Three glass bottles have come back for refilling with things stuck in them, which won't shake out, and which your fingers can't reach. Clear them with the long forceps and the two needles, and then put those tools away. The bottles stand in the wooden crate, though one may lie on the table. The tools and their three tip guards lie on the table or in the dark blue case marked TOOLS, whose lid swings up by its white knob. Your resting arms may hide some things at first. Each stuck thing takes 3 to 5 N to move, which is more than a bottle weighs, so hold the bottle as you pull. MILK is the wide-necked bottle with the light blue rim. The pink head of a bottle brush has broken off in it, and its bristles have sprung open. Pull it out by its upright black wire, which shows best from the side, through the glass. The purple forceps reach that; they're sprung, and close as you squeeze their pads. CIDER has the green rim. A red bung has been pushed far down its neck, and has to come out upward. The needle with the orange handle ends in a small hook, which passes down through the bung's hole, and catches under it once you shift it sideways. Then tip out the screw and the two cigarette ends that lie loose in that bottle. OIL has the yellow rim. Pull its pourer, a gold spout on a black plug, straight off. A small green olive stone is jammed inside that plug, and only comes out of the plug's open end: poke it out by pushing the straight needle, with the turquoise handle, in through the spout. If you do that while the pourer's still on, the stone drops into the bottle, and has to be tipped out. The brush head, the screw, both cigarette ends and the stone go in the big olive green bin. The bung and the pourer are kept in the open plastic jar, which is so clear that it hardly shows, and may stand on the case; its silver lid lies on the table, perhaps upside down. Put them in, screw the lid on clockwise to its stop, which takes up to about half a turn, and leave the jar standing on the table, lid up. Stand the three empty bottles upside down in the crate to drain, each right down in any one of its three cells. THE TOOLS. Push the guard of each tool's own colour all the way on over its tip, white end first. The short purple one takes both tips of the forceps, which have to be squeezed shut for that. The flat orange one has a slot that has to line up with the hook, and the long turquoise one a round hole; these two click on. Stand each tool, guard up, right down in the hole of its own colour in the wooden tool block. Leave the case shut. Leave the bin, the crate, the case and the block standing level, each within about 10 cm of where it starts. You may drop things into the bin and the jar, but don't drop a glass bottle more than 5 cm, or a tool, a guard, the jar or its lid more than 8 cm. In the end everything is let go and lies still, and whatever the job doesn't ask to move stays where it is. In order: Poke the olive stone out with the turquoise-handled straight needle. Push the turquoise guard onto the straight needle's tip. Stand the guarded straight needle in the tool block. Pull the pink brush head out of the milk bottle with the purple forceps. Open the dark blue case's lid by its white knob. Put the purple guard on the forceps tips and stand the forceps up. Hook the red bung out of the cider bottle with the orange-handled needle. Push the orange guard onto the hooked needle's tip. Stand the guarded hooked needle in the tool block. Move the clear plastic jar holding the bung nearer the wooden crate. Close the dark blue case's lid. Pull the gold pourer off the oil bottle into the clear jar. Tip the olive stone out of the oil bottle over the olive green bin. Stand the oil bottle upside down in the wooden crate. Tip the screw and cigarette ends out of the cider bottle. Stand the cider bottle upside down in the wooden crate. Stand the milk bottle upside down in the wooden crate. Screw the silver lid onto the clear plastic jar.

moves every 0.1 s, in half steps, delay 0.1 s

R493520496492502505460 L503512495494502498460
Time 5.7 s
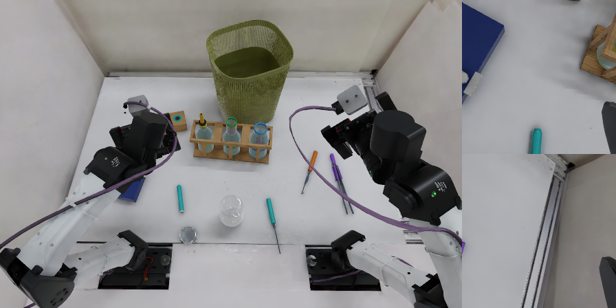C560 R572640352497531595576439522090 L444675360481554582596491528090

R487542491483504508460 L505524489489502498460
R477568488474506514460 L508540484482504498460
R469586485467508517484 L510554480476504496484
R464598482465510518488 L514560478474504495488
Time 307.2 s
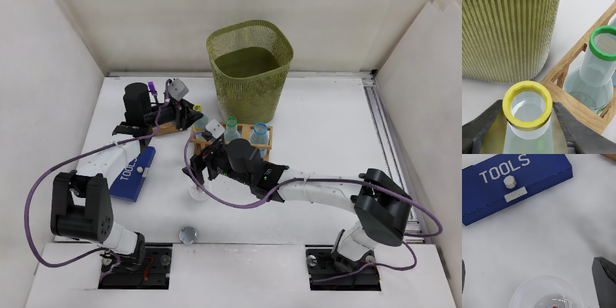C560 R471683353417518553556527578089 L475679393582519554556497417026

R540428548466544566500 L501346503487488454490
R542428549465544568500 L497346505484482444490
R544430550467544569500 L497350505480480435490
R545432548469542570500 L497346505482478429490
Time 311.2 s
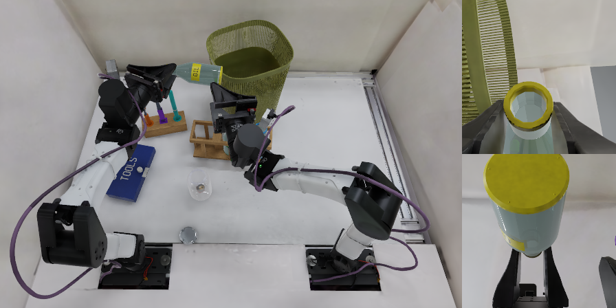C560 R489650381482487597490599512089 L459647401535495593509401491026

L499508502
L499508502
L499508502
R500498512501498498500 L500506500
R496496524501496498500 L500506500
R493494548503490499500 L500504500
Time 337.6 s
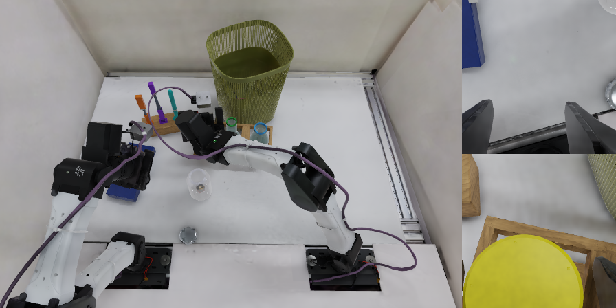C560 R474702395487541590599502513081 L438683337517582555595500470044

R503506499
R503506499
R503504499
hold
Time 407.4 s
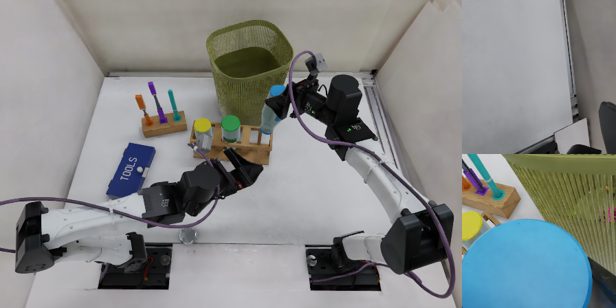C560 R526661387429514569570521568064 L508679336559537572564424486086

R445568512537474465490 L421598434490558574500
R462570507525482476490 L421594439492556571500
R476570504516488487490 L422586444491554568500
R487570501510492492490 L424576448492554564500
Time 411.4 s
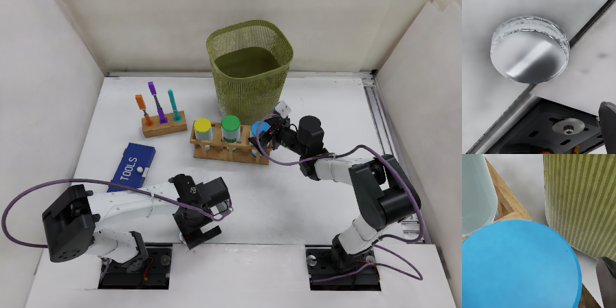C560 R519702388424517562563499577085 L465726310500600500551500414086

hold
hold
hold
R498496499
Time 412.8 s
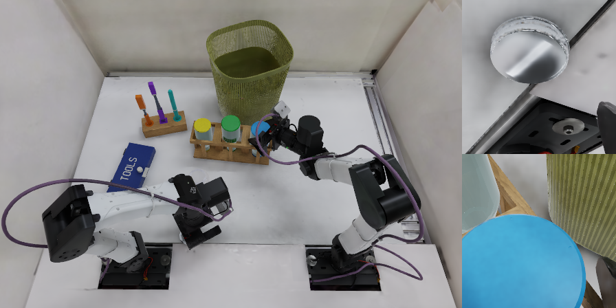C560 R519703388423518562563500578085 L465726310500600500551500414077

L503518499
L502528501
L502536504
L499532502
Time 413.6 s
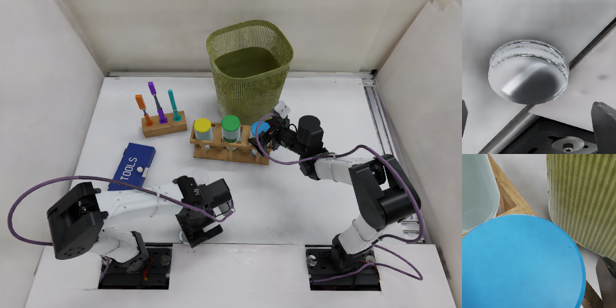C560 R519703388423518562563500578085 L466730311500600500551500414077

L491534499
L491532499
L491532499
L489526498
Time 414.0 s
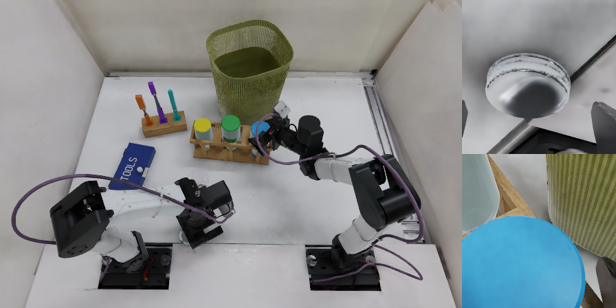C560 R519702388423517562563500578085 L467733311500600500551500414077

L488522497
L488518497
L488516497
L486516496
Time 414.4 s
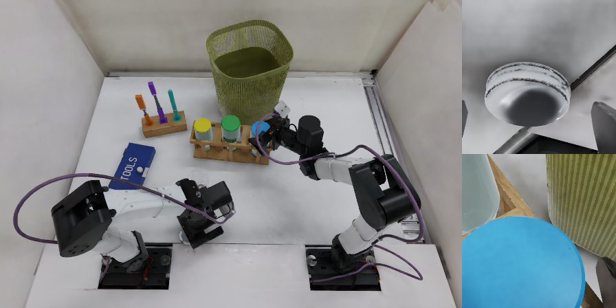C560 R519702388423517562563500578085 L467734311501600501551500414077

L489514495
L494508498
hold
hold
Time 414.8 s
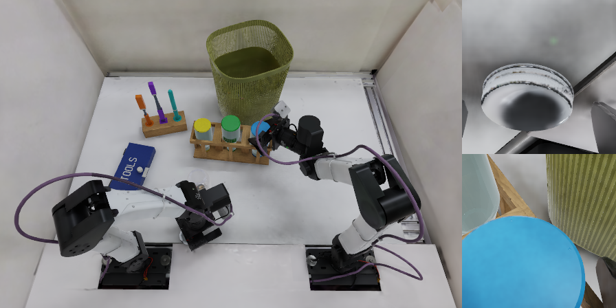C560 R519702388423517562563500578085 L465735310500600500551500414077

hold
hold
hold
L498502499
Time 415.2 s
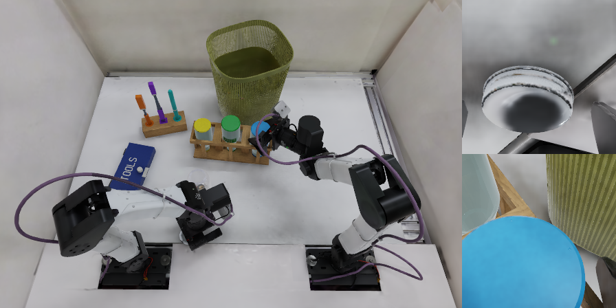C560 R519702388423517562563500578085 L465735310500600500550500413077

hold
L498502499500498500464
L500502500500498500464
L500500500501498498473
L500500500501498498489
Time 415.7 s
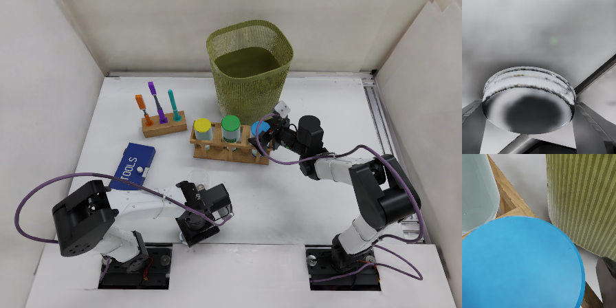C560 R519702388423517562563500578085 L465736310499600500550500413052

L500500500501498498489
L500500500501498498489
hold
hold
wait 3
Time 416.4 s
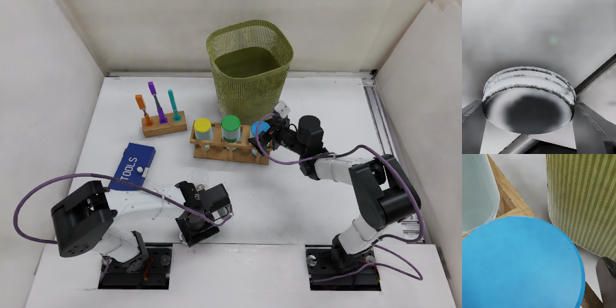C560 R519702388423517562563500578085 L465736310500600500550500414052

hold
R503500499498502499500 L498498499499500502490
R504498498496502499500 L497494498
R508490495 L495486497
R513484492494502498500 L493478496498500503490
R516472487492502497500 L491464496
R520462484491502496500 L492450497497498505490
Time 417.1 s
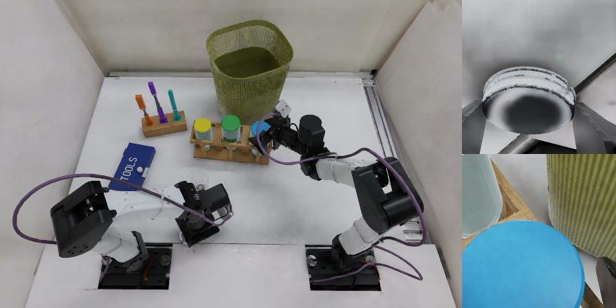C560 R519699387423517562563500578085 L464735310500600500551500414052

R524446485491502496500 L499434497503488502490
R530436484491504496500 L508420498508478498490
R519444474493508496500 L511414502512462496490
R511460464495512497500 L507410504512452496490
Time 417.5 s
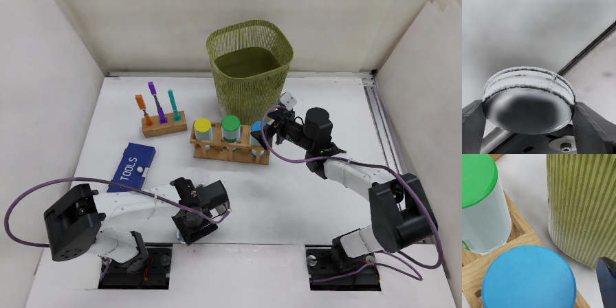C560 R521684385423514563563498578085 L464727310500600502559501419052

R496488452497518498500 L506414509509442497490
R484506444497522498500 L505418515507434497490
R476532434497524498500 L503422521506426499490
R476546434496528499500 L502424530504420498490
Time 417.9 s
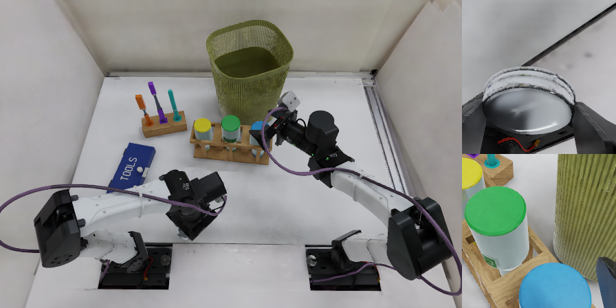C560 R517676375425508566566495575085 L466718311502600506579502439052

R477556437496530502500 L504426534504418498490
R475554439499532504500 L505428537502416497490
R473554439502534508500 L504430538501416498490
R473552439502536511500 L504434541498416499490
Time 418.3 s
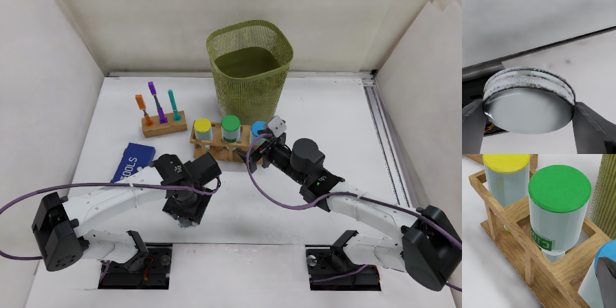C560 R508683360429508570570496571085 L467708317503600508597500476052

R469558437501534510500 L505440544496416499490
R467570438497532508500 L506444547496416499490
R465586439493530503500 L506448547497418498490
R465592439494530501500 L507448548495418497490
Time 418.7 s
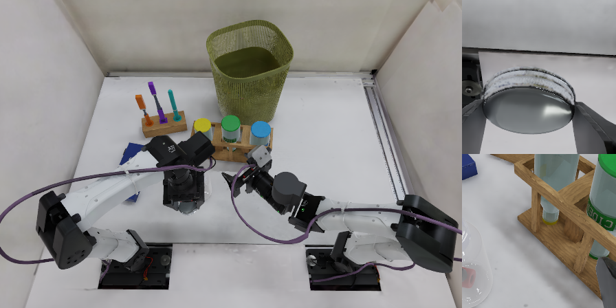C560 R497691346433506574574498568085 L468702325501600508598498518052

R467590445494532501500 L509454549495418497490
R467590448497532501500 L511456550493418496490
R467584462499538504500 L512464548493420496490
R464570474502542508500 L512468548492420495490
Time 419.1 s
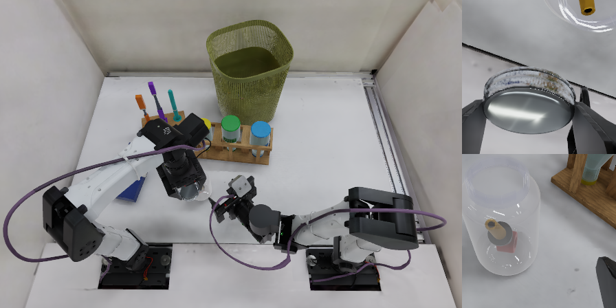C560 R488707334438510578578495563085 L469697334500600508584496555052

R461556494505548515500 L512474548492420495490
R463554505505550515500 L514478548489422495490
R471556519506552513500 L514482545489426495490
R478562526505550510500 L515484543491430496490
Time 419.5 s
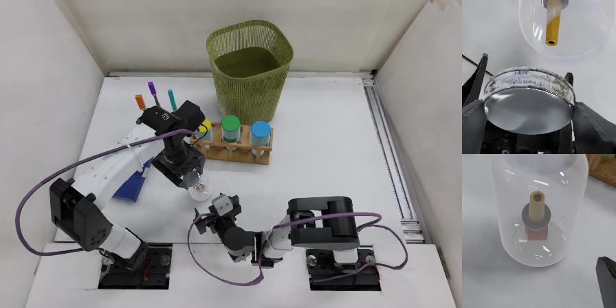C560 R478715331452504588588500548085 L471696342499600505557497582052

R491558532504548505500 L513488535491440496490
R500554536504544501500 L510490528492448497490
R510540528502532497500 L508488517495464497490
R519530522503522492500 L506486509495478497490
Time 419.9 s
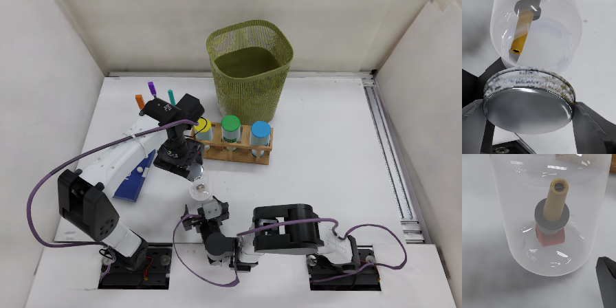C560 R472721334469500595595507531085 L472697347499600502533499594052

R526526515500514488500 L505484503497490498490
R524526511502510487500 L506484502
R520528510500506486500 L504484501
R518528509500506486500 L504486501
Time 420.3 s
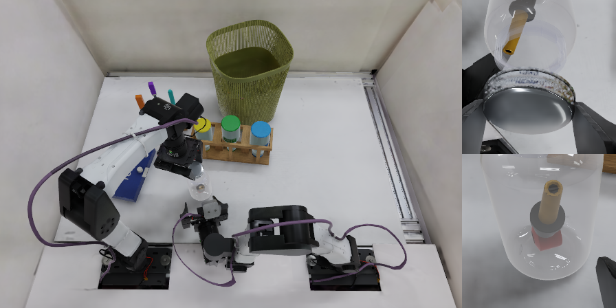C560 R473720335472499596596508528085 L472696348500600502529499596052

R516528508500504486500 L504488498
R515528507500504486500 L501494496
R511522505500502488500 L499498494
R508514503501502491500
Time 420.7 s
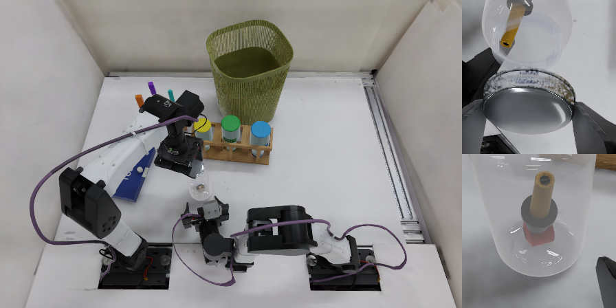C560 R475723336474500597597504526085 L472695348500600501529499596052

R504506501
R503502499
hold
hold
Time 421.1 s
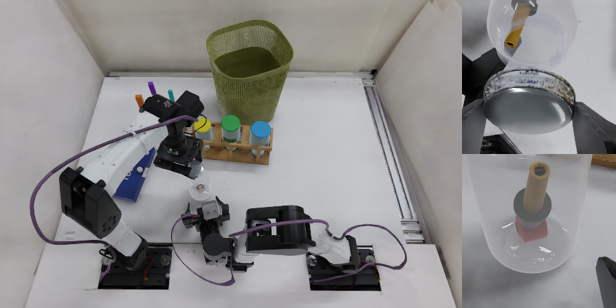C560 R475724336475501597597502525085 L472695347500600500529500596052

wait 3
R497502512
R494504524
R490506541
R485506545
R477502540
